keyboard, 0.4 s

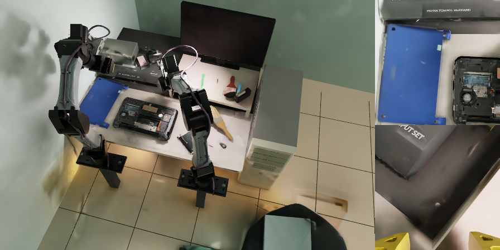R -92 1174 928, -21 79 57, 91 -5 41, 39. L -366 978 854, 11 88 46, 98 -1 -22, 94. Camera 1284, 0 86 51, 100 0 0

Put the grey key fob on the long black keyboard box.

R> d35 f2 s47 k3 q3 l2 x1
